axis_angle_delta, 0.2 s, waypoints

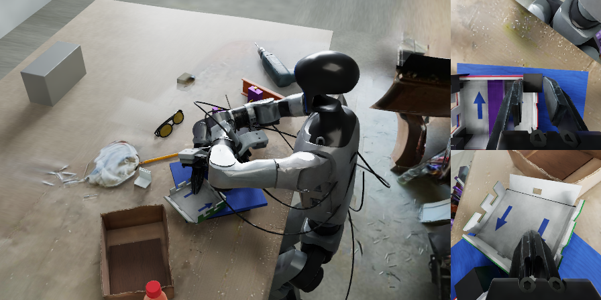R 309 109 75, -16 77 -62, 97 0 -25, 0. L 191 -4 103, -35 -31 -89, -66 75 0, 23. Camera -112 938 1047, 28 -70 -66, -93 -38 0

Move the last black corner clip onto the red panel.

right position: 0.0 -0.2 0.3; rotation: -0.84 0.18 -0.52 1.8
left position: 0.3 0.1 -0.2; rotation: 0.77 -0.25 0.58 0.8; gripper: 3.6
